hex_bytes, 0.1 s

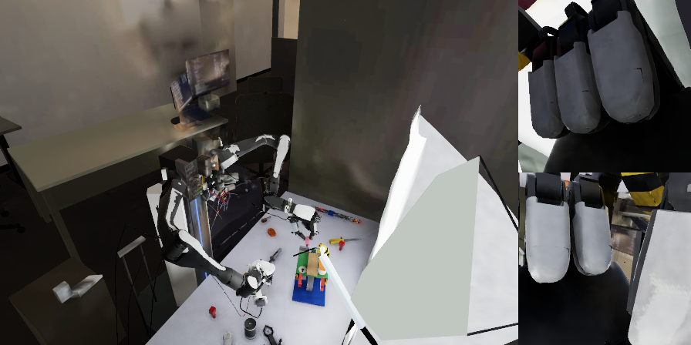R -20 1073 833, -47 83 30, -56 -1 -83, 14, tips 34 95 73, 35 54 77, 22 77 10, 38 76 -3, 52 74 -17. L 214 951 980, 6 60 -80, 93 -32 -17, 14, tips 33 -89 73, 34 -48 74, 21 -71 12, 36 -70 -1, 51 -70 -13. Camera 1092, 0 53 85, 100 0 0

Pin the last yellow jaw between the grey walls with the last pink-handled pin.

7E47E77AF7FF8B67D6FFF800800800800800800800800800800800800800800800800800800800800800FFF800800800800800800800800800800800800800800800
